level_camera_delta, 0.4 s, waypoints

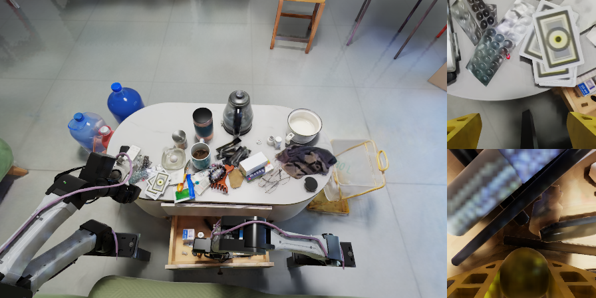R -17 1144 122, 3 100 0, 100 -3 2, 28. L -342 787 298, 19 91 37, 89 0 -46, 66. Camera 901, -1 87 50, 100 1 0

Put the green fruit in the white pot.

R524340511506502501495 L500500500500500500499
